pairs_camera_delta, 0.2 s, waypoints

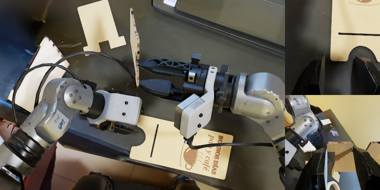R 4 -30 668, -96 -19 19, 2 -74 -68, 32. L -12 48 870, 70 27 66, -21 96 -17, 39. Camera 881, 0 -15 -99

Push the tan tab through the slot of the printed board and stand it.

R: position x=+0 y=+0 z=+0 grip=-31 | L: position x=+3 y=+0 z=+5 rotation rx=+0.6 ry=+0.4 rz=+0.3 grip=-1
